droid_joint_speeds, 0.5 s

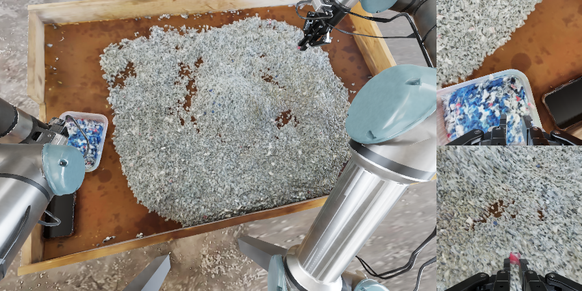R joints 65 -45 58 -94 -78 59, 751 -448 106, -4 26 -96, 100 8 -2, 15. L joints 79 -83 117 -124 -91 -70, 494 342 106, 1 -1 -100, -86 52 -1, 23. Camera 252 19 730, 28 -14 -95, -20 -98 9

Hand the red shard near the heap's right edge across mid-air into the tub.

[0.15, -0.29, 0.52, -0.12, 0.46, 0.15, 1.00, -0.12, 0.13, -0.14, -0.36, -0.62, 0.68, 0.73]
